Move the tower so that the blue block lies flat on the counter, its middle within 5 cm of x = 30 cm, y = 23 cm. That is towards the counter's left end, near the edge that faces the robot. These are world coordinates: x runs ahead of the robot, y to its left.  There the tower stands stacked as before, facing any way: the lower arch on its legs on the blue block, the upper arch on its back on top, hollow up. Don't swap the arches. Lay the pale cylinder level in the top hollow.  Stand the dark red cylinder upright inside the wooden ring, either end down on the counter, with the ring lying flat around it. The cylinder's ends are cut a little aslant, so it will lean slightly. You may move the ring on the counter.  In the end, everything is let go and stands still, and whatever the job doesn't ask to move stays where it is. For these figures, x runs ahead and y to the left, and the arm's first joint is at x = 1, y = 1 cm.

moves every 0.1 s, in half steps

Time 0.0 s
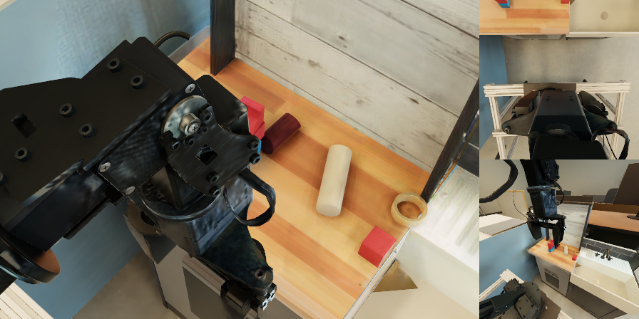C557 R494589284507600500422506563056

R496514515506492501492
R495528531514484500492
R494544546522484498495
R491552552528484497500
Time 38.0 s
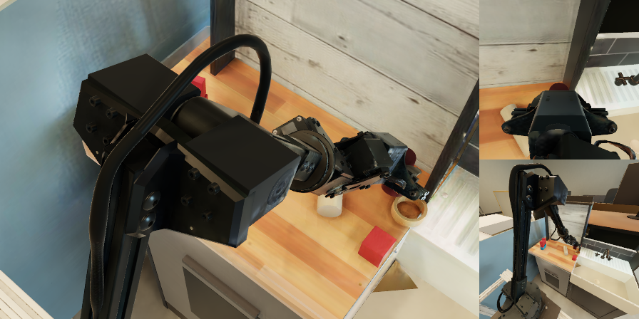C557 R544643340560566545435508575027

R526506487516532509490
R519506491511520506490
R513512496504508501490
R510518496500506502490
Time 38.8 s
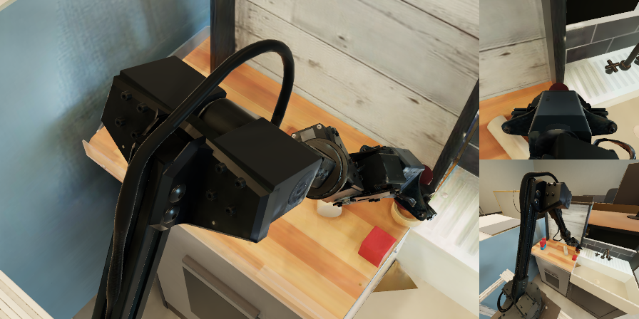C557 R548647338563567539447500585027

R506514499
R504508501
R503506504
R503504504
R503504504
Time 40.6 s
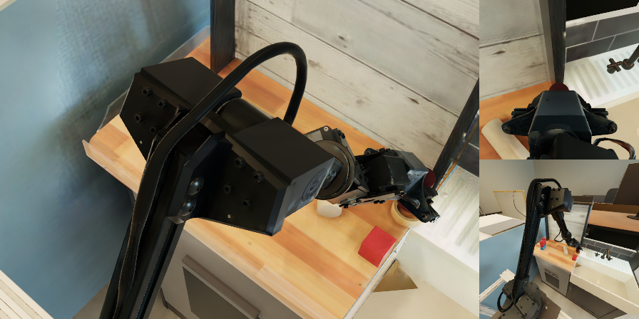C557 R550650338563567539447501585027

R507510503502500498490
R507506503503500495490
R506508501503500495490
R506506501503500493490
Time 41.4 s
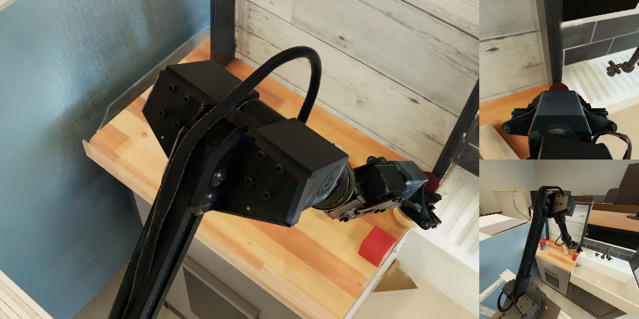C557 R552652339568561541447501585027

R488508502507498491490
R487508498511498484490
R487512498506498489490
R487512498506498489490
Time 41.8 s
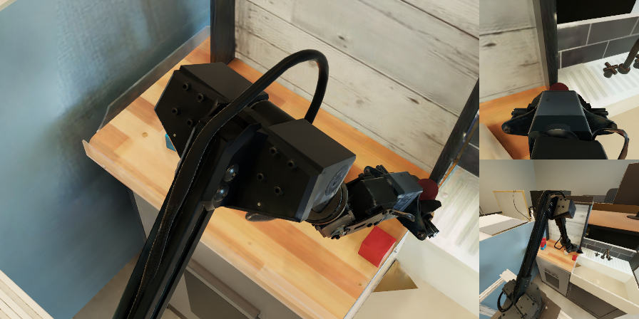C557 R552653337574551544449501586027

R486510498510498486490
R484512499507498491490
R482514501506496489490
R482512501508496486490
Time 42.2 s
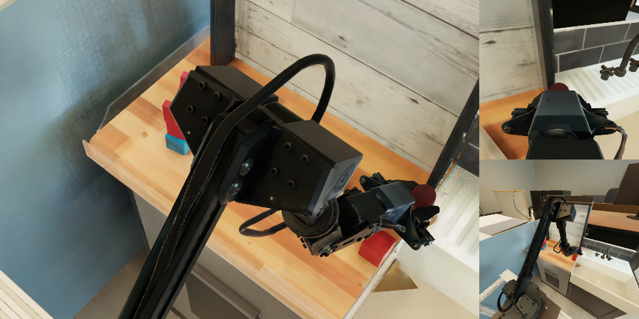C557 R552654336579540546450501586027

R482514501505496491490
R485510505
R487506506
R489504504
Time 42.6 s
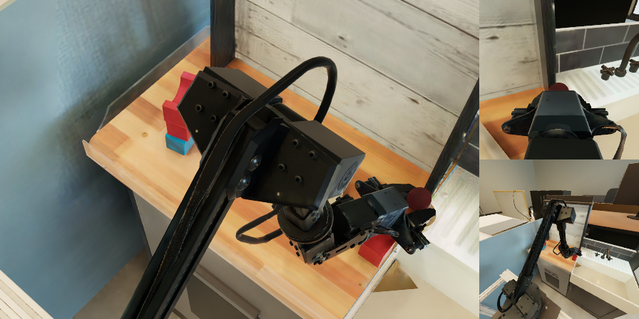C557 R551655336580537547449501586027

R489504504
R489504504
R490502504
R494502501
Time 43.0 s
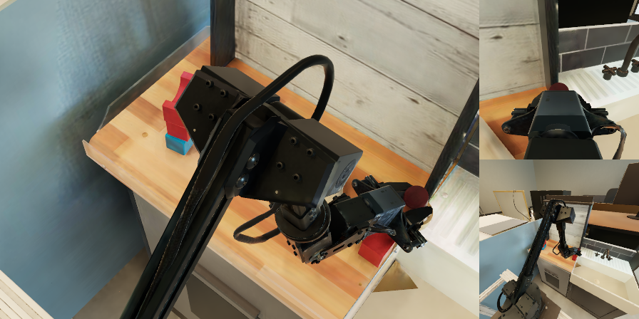C557 R550655336580536548448501586027

R496502501
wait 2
R502494500502502500490
R506484501
R499486504
R493492505
R489496506502500500490
R495496505
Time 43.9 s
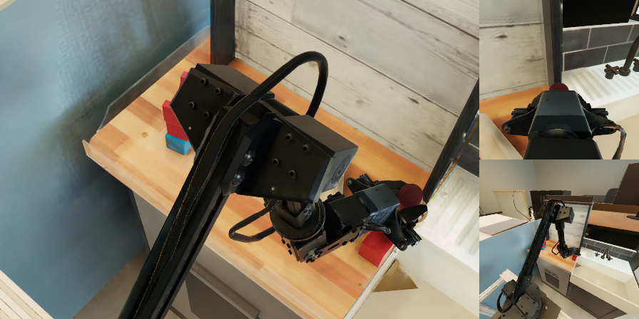C557 R549655337580536548448501585027

R498496502
hold
R502496500
R502496500
hold
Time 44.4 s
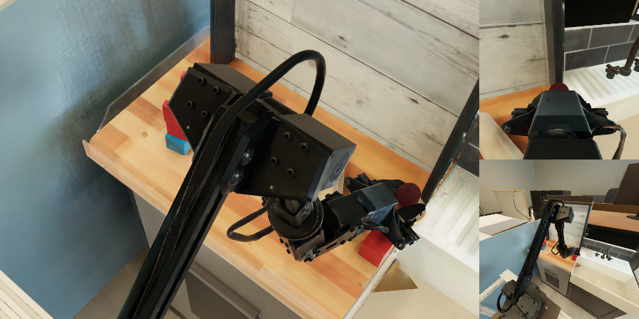C557 R548655337580536549448501585027

R500498500500502500522
R500498500500502500522
R500500500500500500518
hold
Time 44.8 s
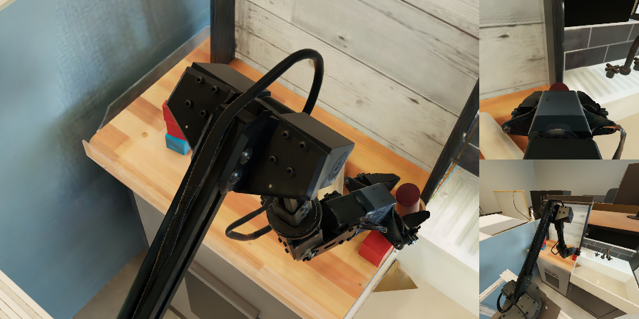C557 R548655337580536548448500586047

hold
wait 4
R482486489496498503500
R462470480495494507500
R455466483486488513500
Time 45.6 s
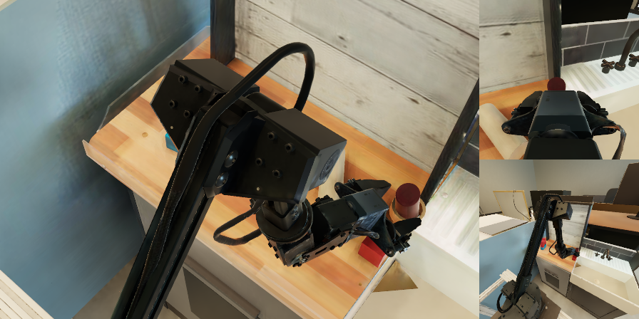C557 R545654334578540547448501585047

R454468490476482514500
R455474498474478515500
R458480503474478517500
R461488507476478516500
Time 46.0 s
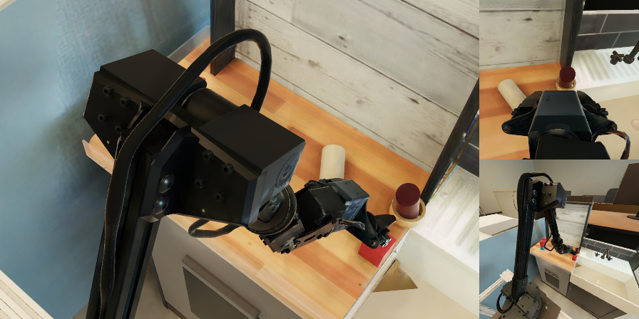C557 R536651332565560547437508577047

R461490507478476516500
R467488520478470514500
R476482535479468510500
R490490538480470512500
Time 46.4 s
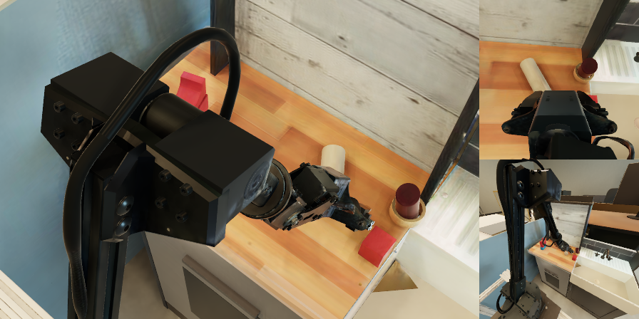C557 R527651335545577545421512560047

R501498538480472514500
R507500539480472514500
R509498541482472515500
R509498543486472515500
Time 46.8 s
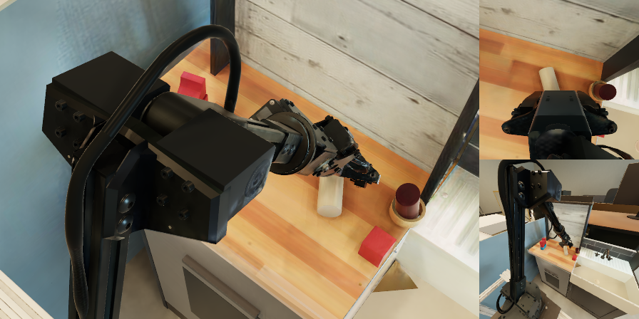C557 R527648344527586543408510538047

R511504543484472515500
R513508540484472513500
R512510536488476512500
R511512529489480508500
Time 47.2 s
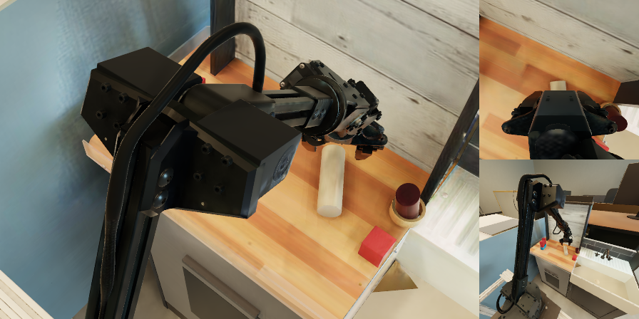C557 R527649352511592538402503520047

R506516521493488505500
R502518514494492503500
R500518510496492503500
R499518508496494503500
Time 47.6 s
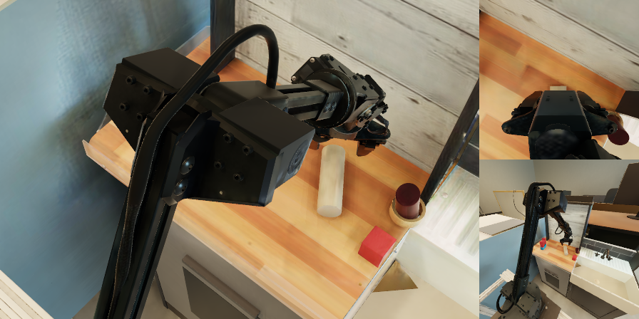C557 R528651354507593535401502516047

R499518508496496503500
R500516510496496503500
R499514508
R501510506
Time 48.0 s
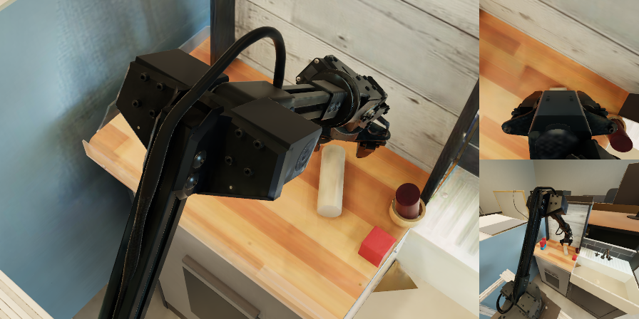C557 R528653355505594534401500515047

R501504504
R503502504
hold
hold
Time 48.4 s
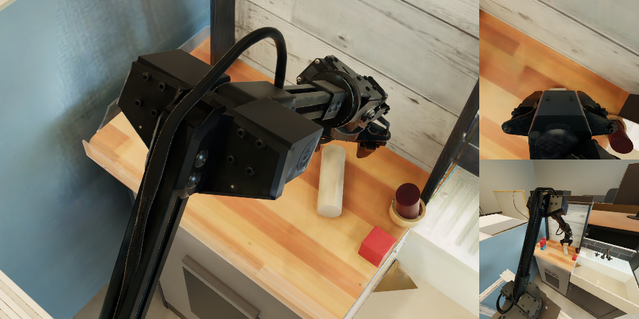C557 R528654355505594534401500515047

hold
hold
hold
hold
R500500502
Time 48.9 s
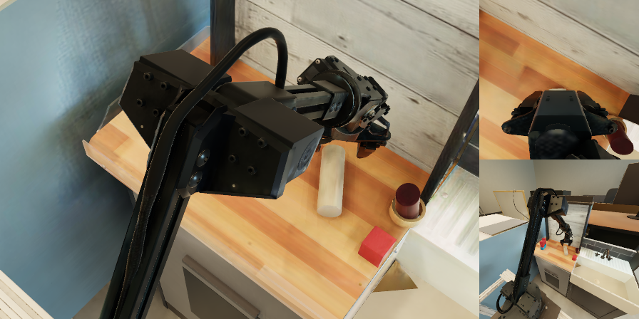C557 R528654355505594534401500515047

R503498504504502499500
R501512506
R501526504
R498532502
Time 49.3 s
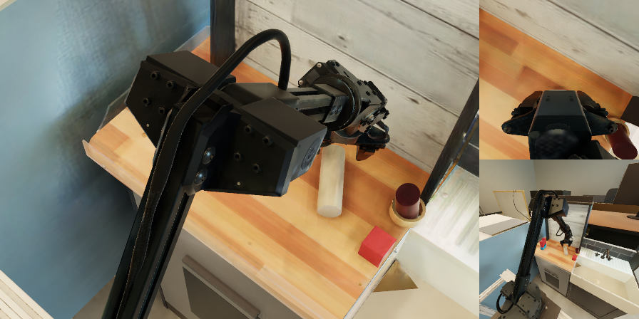C557 R528657355505594534401500514047

R498520502
R498514502
R501514504
R499516504500500498500
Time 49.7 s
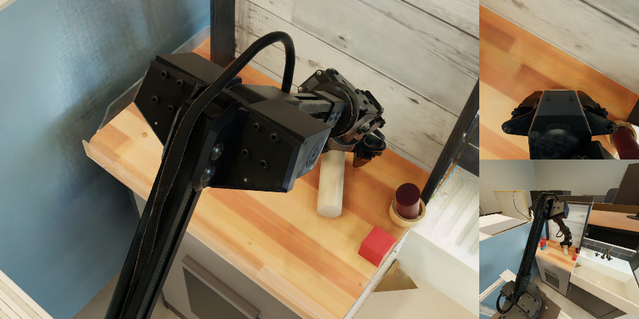C557 R528659355504594534401500514047

R499518504
R501514506
R501514504
R503508504
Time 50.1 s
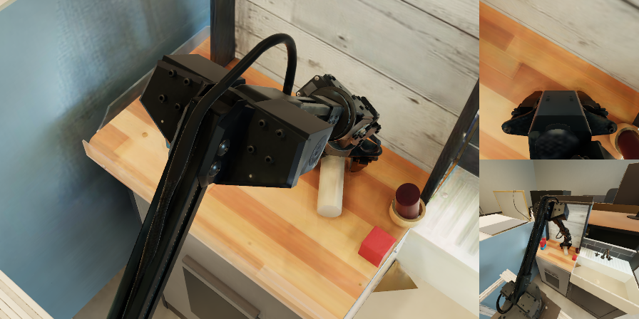C557 R528663356504595532401500514047

R503504504
R503500506
R503500504
R503498504
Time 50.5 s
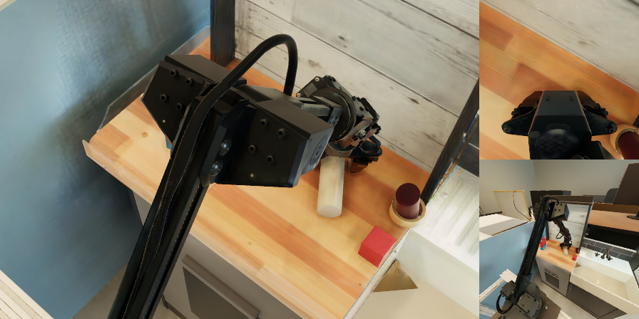C557 R528663356505594533401500514047

hold
R500498502502498500460
R500500502502498500460
R500500500500500500467
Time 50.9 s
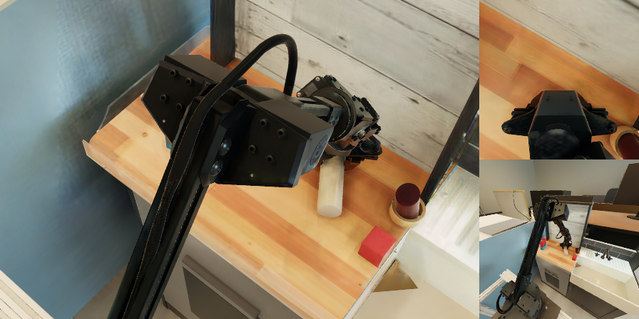C557 R528663356505594534401500513029

R500500500500500500473
R500500500500500500473
R500500500500500500473
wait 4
R498468498504500497490
R494436499507498493490
R478414500507484493490
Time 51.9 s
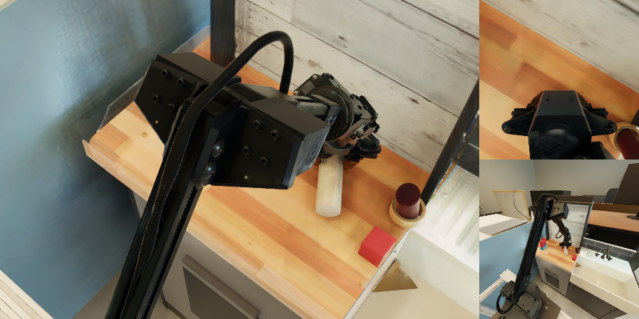C557 R527659356506593535401502512029

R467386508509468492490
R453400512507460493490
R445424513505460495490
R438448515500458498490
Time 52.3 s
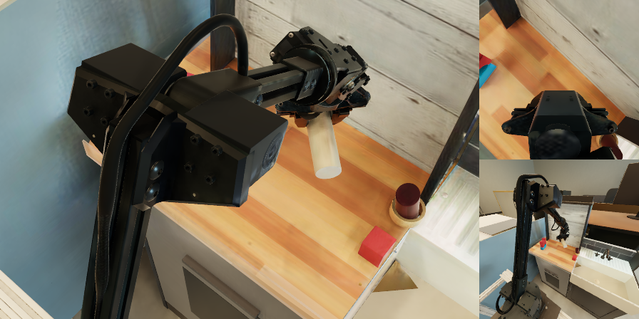C557 R519643359501592540401507487027

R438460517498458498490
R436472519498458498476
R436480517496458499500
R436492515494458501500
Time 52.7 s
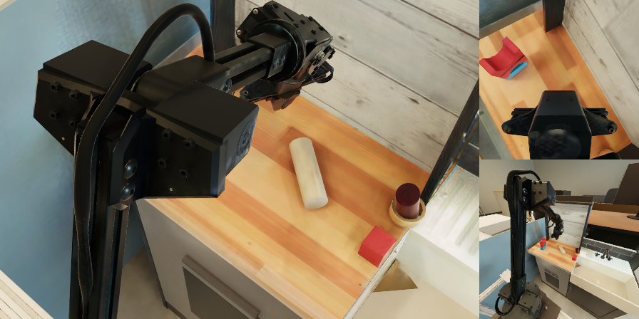C557 R507639361490593535409506459000

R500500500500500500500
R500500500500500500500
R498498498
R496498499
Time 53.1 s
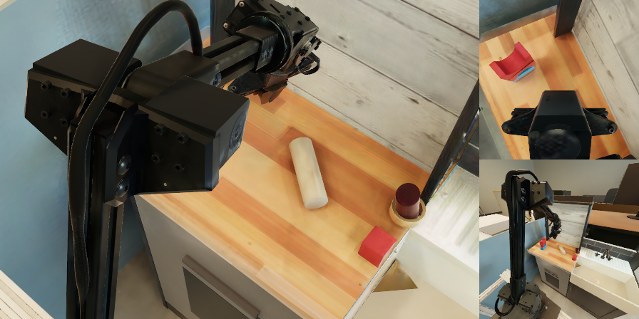C557 R505639363489593535411507455000

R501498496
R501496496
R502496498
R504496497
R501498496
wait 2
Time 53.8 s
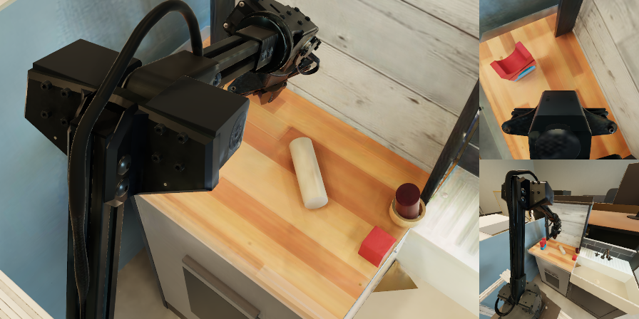C557 R505639362489593535411506455000

hold
R513496482496506499540
R528494465493512497540
R537510455485518496537
R541530444475524498518
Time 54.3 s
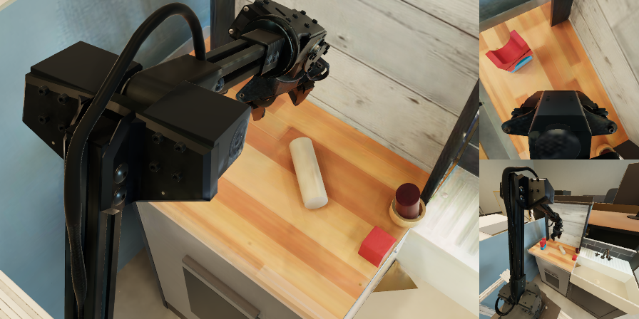C557 R509639357493595530409506460044

R531534454478518502506
R531534454478518500500
R536536447475522496500
R526530461481518497500
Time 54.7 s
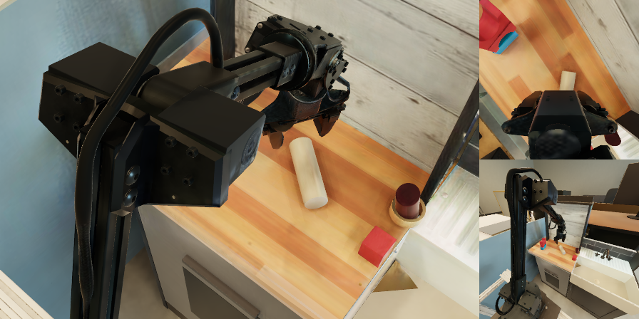C557 R515643350499598518405504470048

R520530464482514501500
R520530464482514499500
R522530466484514499500
R519526470486512500500
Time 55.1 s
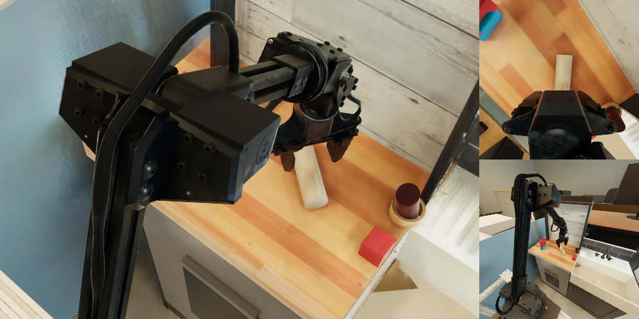C557 R518647345501600508403503477048

R510518478490510502500
R508520486492506501500
R508520490494504501500
R508522490494504501500
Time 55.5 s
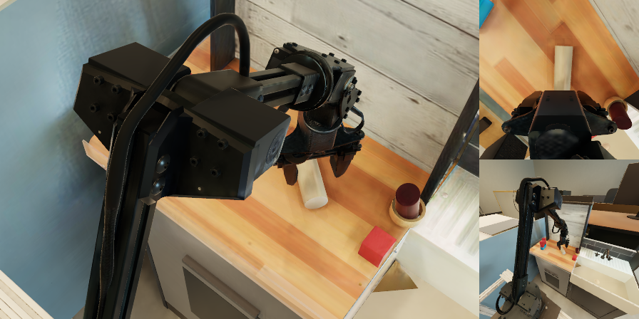C557 R519651342500600503402501479048

R507520495494506501500
R508520497494506501500
R510518496496504501500
R507514495
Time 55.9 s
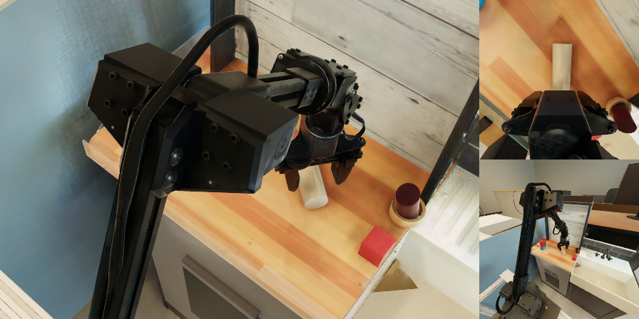C557 R520653342500600500402500480048

R505508495
R506504497
R506504497
R506504497
R506504497
R504502497
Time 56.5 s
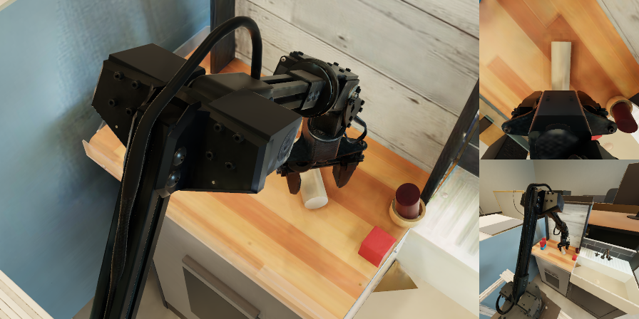C557 R520654342499600500402499481048

hold
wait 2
R497502505500498500500
R493500509502496500500
R493500509
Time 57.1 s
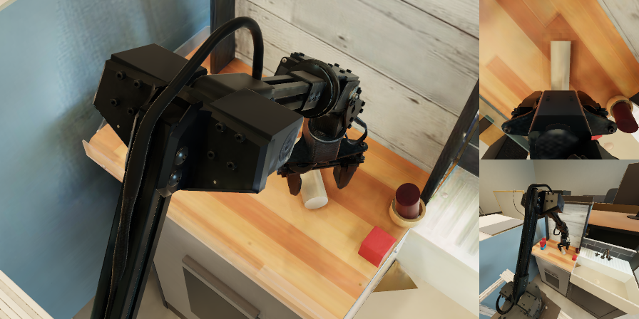C557 R521654342499600499402499481048

R493504507
R493510507
R495512507
R497514507
R497514507
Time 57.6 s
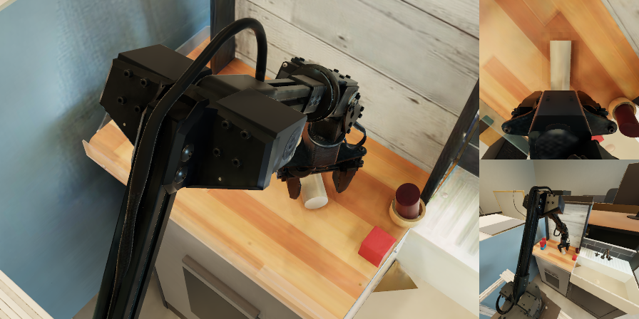C557 R521657341499600499402499481048

R497514507
R497512505
R497514505
R497512505
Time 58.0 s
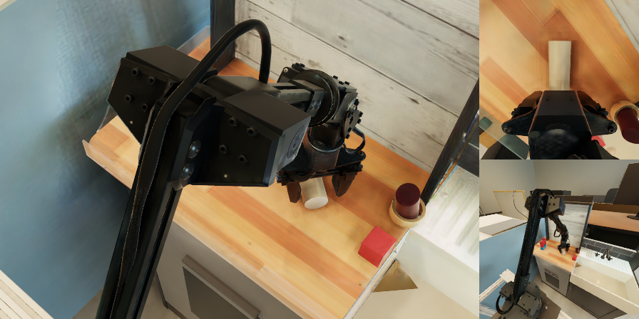C557 R521659342499600499402499482048

R495514505
R495514507
R495514507
R497514507
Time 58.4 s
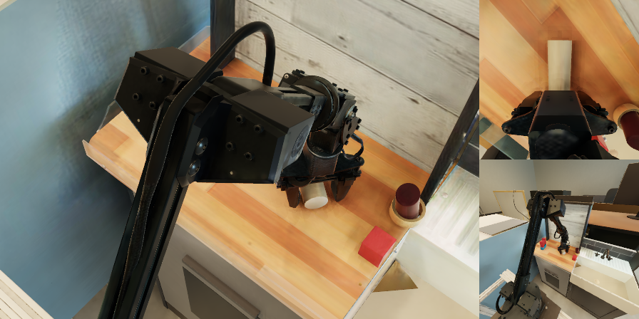C557 R521662342499600499402499482048

R497514507
R497510507
R497508505
R497508507
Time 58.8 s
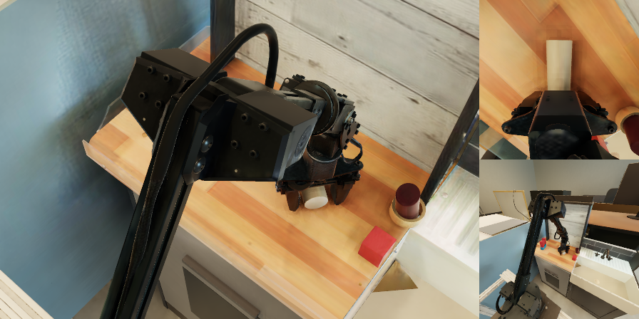C557 R521664342499600498402499482048

R497508507
R497510505
R497506507
R497506505
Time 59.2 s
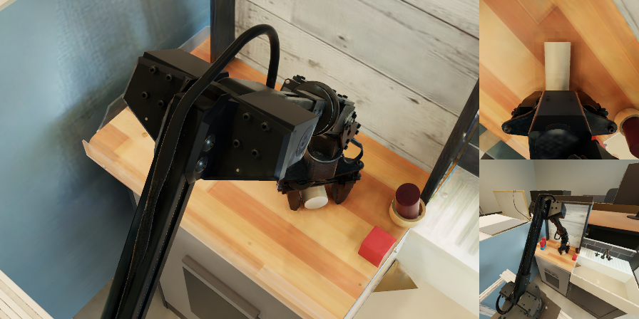C557 R521665342500600499402500482048

R495504505
R494504503
R494506503
R494504503
R500500500
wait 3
R498500500500500500460
R498502498500500500460
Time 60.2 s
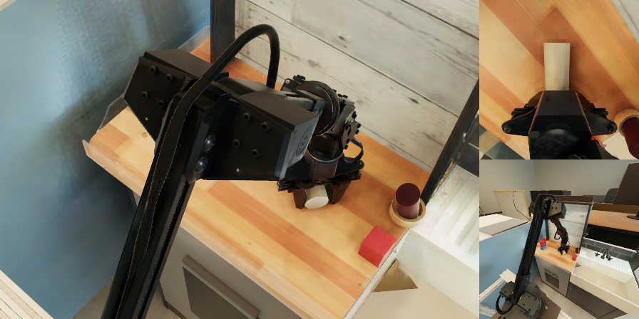C557 R521665342500600500402500482032

R498500498500500500466
R500500500500500500472
R500500500500500500472
R500502498500500500472
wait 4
R500494500
R500488498
R500482498
R500476500
R498474498
R498476498
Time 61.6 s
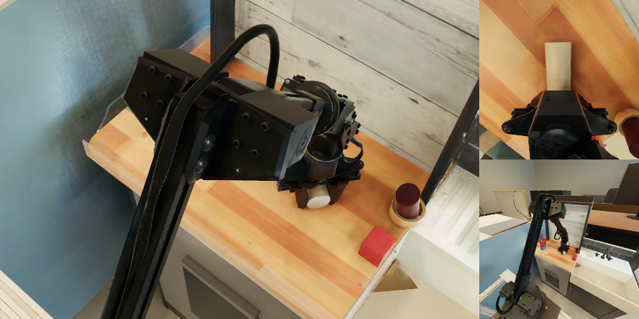C557 R521664342500600499402500482029

R498478498
R500484498
R500486500
R498488498
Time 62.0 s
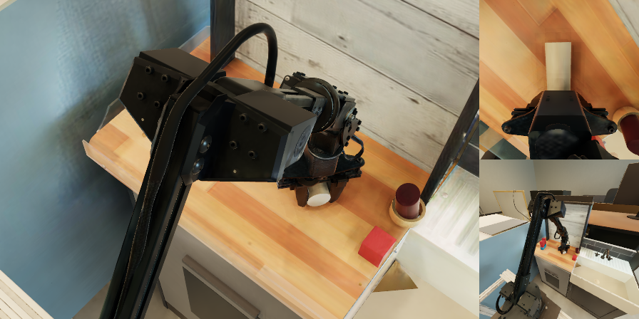C557 R521663342500600499402500482029

R498488498
R500492500
R500496498
hold
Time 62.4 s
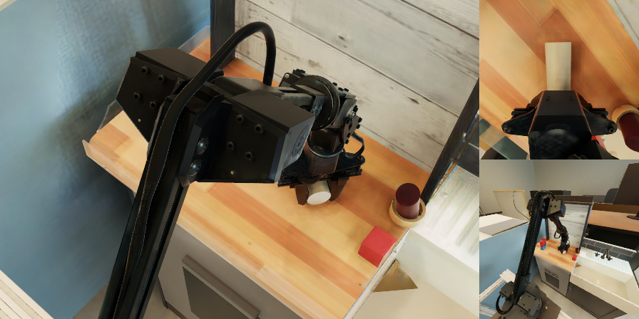C557 R521662342500600499402500482029

hold
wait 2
R496484503502500498490
R494468503506498497490
R489442508509490494490
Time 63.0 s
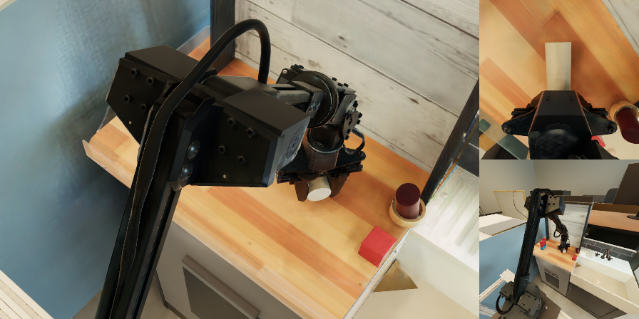C557 R521658342501600501402501482029

R486424511511480492490
R480424516509472492490
R475432519507468495490
R470446527505466495490
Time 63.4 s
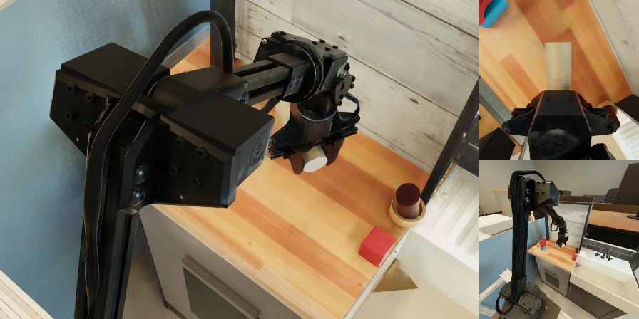C557 R518646344503600506406505467029

R468454536505466495490
R461472533504466497490
R459478535502464498490
R457494532496464501490
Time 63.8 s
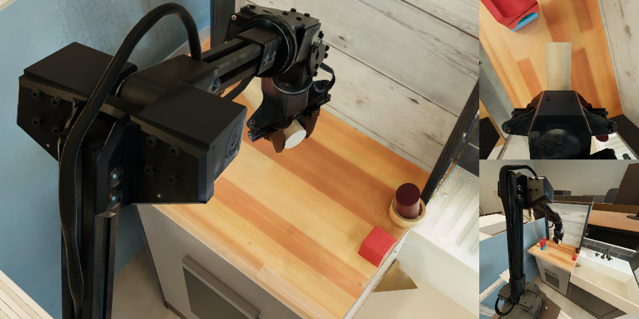C557 R511639349503600507417506444029

R455506532494464501490
R454510528492466501490
R454504530494466501490
R453506532494464501490
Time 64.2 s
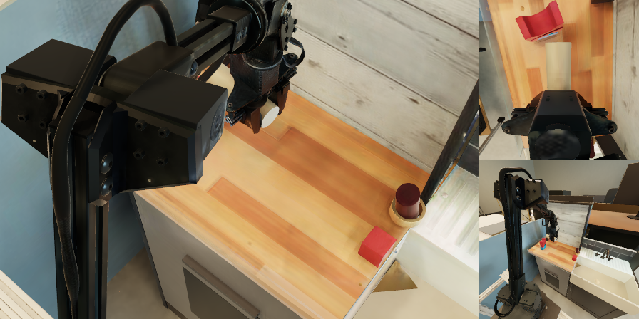C557 R503638354501600505432504427029

R453506532494464501490
R449506535496464501490
R447504535498466500490
R464504525498478500490
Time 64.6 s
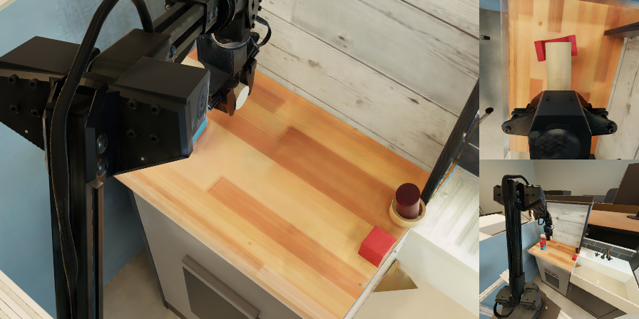C557 R495637359500600503449502414029

R467504520500484500490
R469504522500484500490
R467504522502484500490
R469504520502486500490
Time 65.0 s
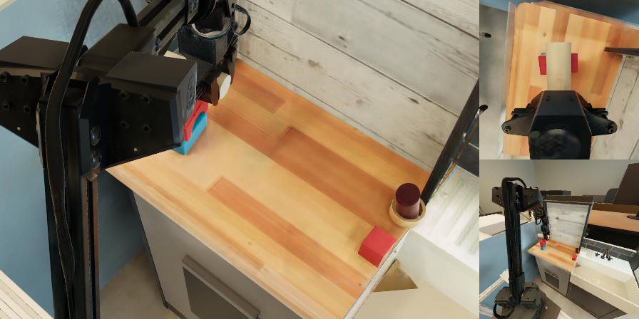C557 R490637362500600504457503410029

R478504514500490500490
R488510510498494500490
R493518505
R495522505496496501490
